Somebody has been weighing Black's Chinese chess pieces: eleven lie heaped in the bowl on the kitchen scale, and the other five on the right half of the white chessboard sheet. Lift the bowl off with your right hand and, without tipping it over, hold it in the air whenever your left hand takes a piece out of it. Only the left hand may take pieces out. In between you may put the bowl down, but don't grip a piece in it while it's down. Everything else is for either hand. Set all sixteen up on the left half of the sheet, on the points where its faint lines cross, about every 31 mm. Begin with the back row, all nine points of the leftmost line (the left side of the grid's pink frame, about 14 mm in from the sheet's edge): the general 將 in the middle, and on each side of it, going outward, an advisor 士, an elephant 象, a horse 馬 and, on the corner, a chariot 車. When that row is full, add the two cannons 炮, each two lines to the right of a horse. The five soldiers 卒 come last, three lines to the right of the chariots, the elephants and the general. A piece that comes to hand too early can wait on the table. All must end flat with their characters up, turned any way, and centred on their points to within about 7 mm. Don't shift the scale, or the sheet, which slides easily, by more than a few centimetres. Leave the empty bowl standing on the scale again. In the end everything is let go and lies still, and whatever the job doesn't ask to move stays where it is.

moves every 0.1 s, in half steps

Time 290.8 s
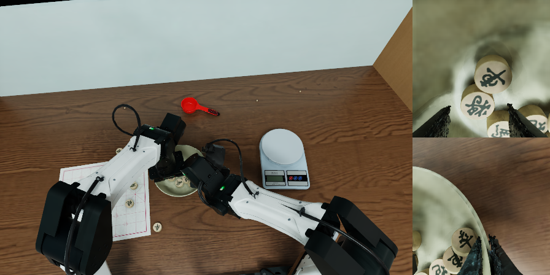C560 R492679327485574565597524495008 L465686323500600505597499524037

L506530499494500501500
L506528499494500501500
L504526498494498501500
L502524500494498501500
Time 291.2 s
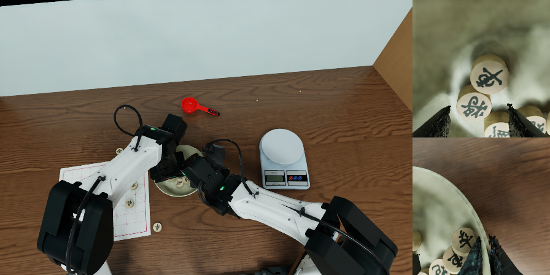C560 R492679327485574565597524495008 L466687322500600505597499524037

L502524500494500501500
L502524500494500501500
L502524500
L502518502
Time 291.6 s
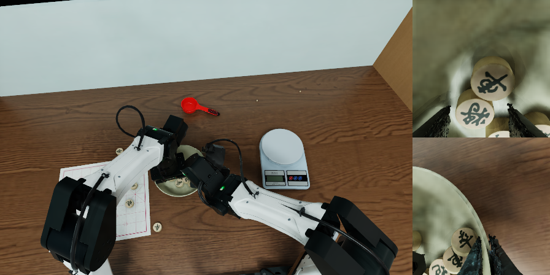C560 R492679327485574565597524495008 L465689322499600502597500524037

L502508502
L502504502
L502504502
L502504502
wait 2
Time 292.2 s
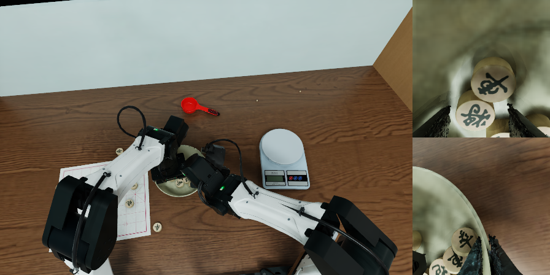C560 R493680327486574565597523495008 L466690322499600502597500524037

hold
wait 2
L500500502500500500495
L500500502500500500495
L500498502500500500495
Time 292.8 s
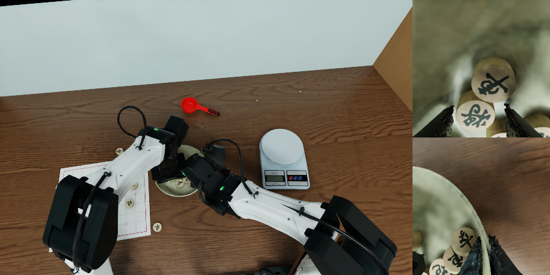C560 R493680327486574565597523495008 L466690322499600502597500524032

L500498500500500500495
L500498500500500500495
L500498500500500500495
L500500500500500500495
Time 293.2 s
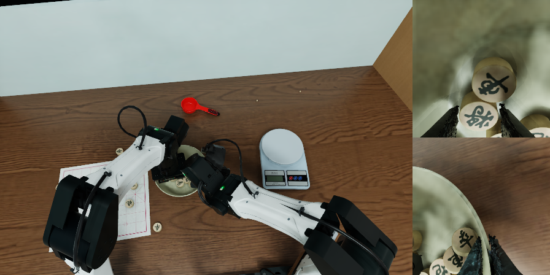C560 R493680327486574565597523495008 L466690322499600502597500524025

L500498500500500500495
L500498500500500500495
L500498500500500500495
L500500500500500500495
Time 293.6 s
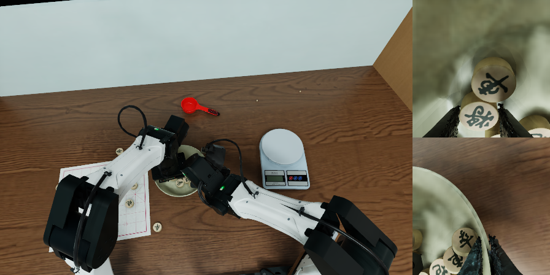C560 R493680327486574565597523495008 L466690323499600502597500524024

L500490500502500500508
L500482500506500499500
L500474502508500497500
L500466502510500497500
L502448502511500495500
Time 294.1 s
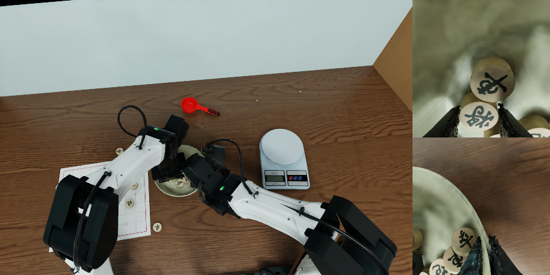C560 R493680327486574565597523495008 L466690323499600502597500524024

L500430502511500495500
L502398504511500495500
R504502500 L505370509513500495500
R504502500 L503348512517500494500
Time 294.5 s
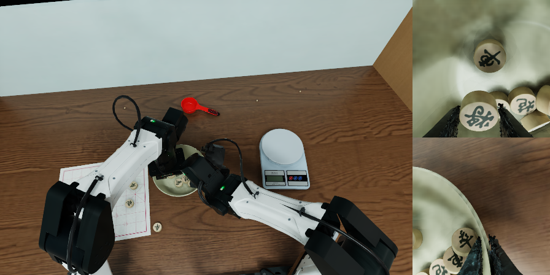C560 R492679327484574565597524495008 L466678322498600500597501524024

R504502500 L499336510517500494500
R502502500 L470372501515500493500
R502502500 L444412496515500493500
L425444486510500497500
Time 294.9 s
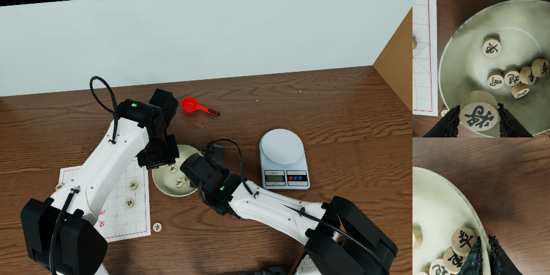C560 R492679327485574565597524495008 L461662323500600505597499526024

L418472480506504499500
L417494469504506498500
L413508465502506500500
L440502474504508498500
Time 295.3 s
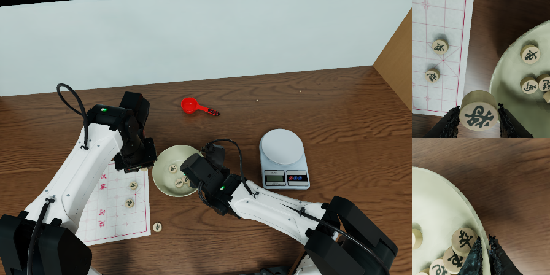C560 R492679327485574565597524495008 L448663320499600504596499528024

L442500474504508498500
L436504475504508498500
L420510472504506498500
L442502476504508498500
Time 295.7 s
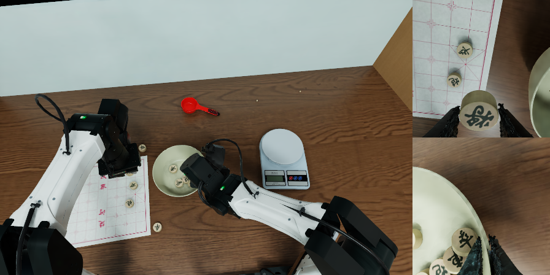C560 R492679327485574565597524495008 L438666318499600504596499528024

L444502474504508498500
L440506476506508499500
L423510470504506498500
L446504474504508500500
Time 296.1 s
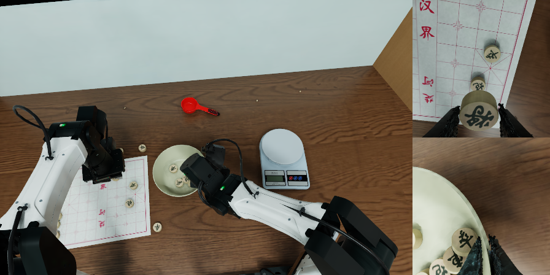C560 R492679327485574565597524495008 L426670315500600503596499528024

L446504476504510500500
L440506476506510501500
L422512472506506501500
L446504474506508501500
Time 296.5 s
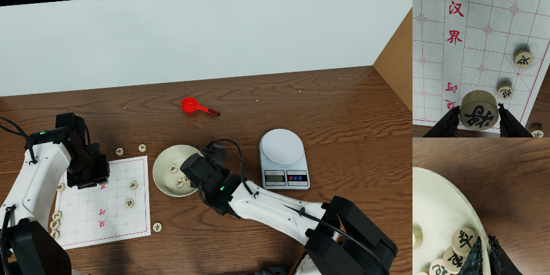C560 R492679327485574565597524495008 L416673314500600503596500528024

L450504475504510498500
L442508476504510498500
L426514472504506500500
L450512477502508500500
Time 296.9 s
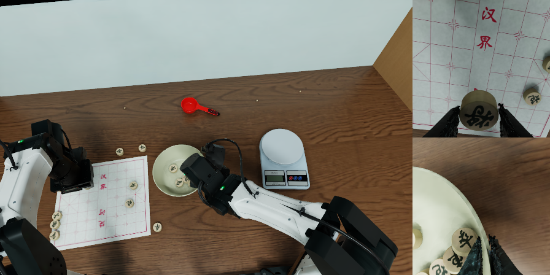C560 R492679327485574566597524495008 L404675311499600505596500528024

L452520475500510498500
L444526474498508498500
L429532469498506498500
L452524475498508498500
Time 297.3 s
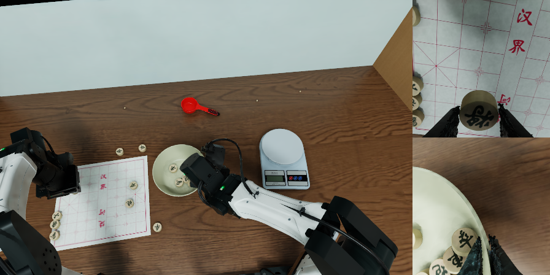C560 R492679327485574566597524495008 L393679309499600505596500528024

L452520477498508498500
L446522478500508498500
L426526476500506500500
L447512485502508500500
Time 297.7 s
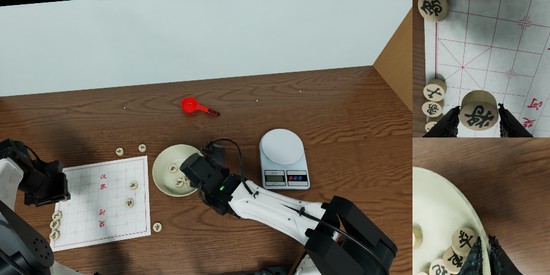C560 R492679327485574566597524495008 L385684305500600502596499528024

L451508491504508502500
L448506499508508505500
L444510496506506503500
L452508493504506502500
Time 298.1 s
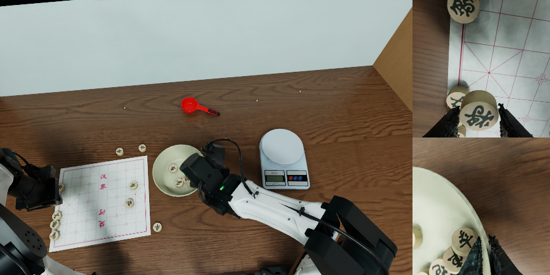C560 R492679327485574565597524495008 L377688302501600501596499527024

L468500501506506503500
L479500504508506503500
L485504505506504503500
L490508503506502503500
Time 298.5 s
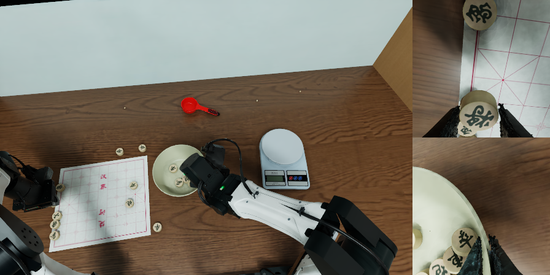C560 R492679327485574565597524495007 L374690303500600503597500525024

L494512499
L498512496
L503518490
L505522486
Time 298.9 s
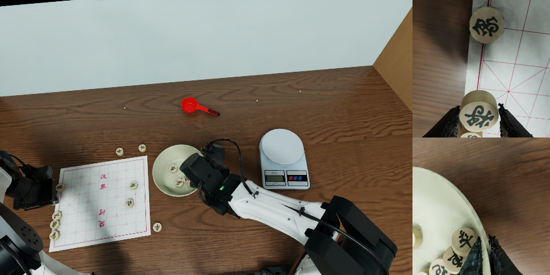C560 R492679327485574565597524495007 L372692305498600504597501525024

L505516486
L507510487
L505504486
L505504486
L505504486
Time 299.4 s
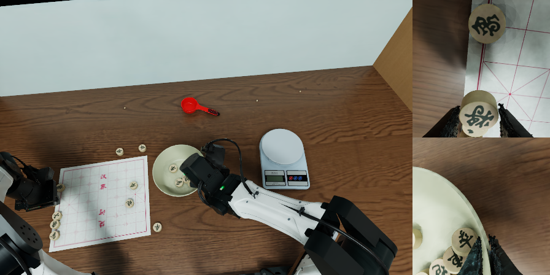C560 R492679327485574565597524495007 L372694304499600504597500525024

L505504488
L505500492
L502496498
L502494500
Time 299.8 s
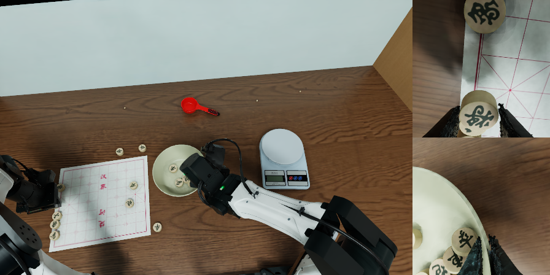C560 R492679327485574565597524495007 L373695303500600503597499525024

L500492500
L498492502
L498492502
L498492502
L498492502
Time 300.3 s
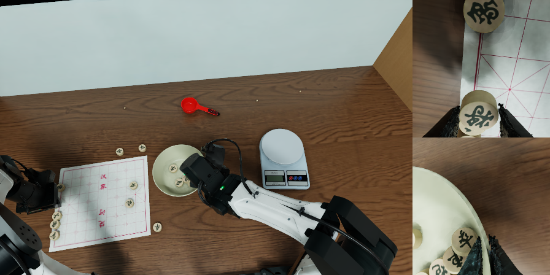C560 R492679327485574565597524495007 L373694303500600504597499525024

L500494502
hold
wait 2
L498506502
L496514502498500498500
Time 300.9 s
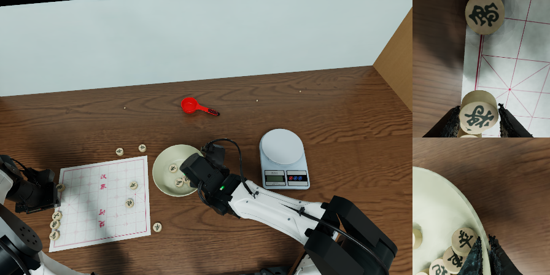C560 R492679327485574565597524495007 L373694303499600504597499525024

L498514502
L498520500
L498524500
L500528498494500495500
